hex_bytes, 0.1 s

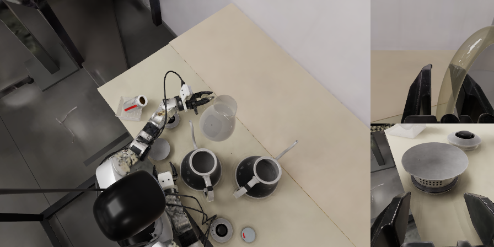R -86 963 189, -26 32 91, 96 1 27, 55. L 96 857 436, 96 -11 25, 24 -12 -96, 16. Camera 996, 0 94 35, 100 0 0

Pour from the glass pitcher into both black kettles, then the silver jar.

80080080080080080053A7C87F27F88047F3807FFF
